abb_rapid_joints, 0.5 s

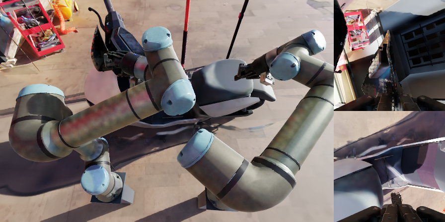R joints 50 -105 94 -76 -58 -38, 453 -328 980, 31 44 -84, -4 89 45, 0. L joints 19 -92 73 11 -42 -155, 374 230 1158, 49 87 -8, -81 49 31, 8. Camera -133 -32 1568, 54 4 -84, 6 -100 -1
T_ROB_R: MoveAbsJ [49.5,-105.4,93.8,-75.8,-57.9,-38.2], vmax, fine, tool0;
T_ROB_R: g_MoveTo 0.0;
T_ROB_L: MoveAbsJ [18.6,-92.1,72.7,11.5,-42.0,-155.3], vmax, fine, tool0;
T_ROB_L: g_MoveTo 7.9;

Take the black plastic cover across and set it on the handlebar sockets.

T_ROB_R: g_MoveTo 0.1;
T_ROB_L: MoveAbsJ [21.7,-89.9,73.0,10.0,-41.4,-155.6], vmax, fine, tool0;
T_ROB_L: g_MoveTo 0.0;
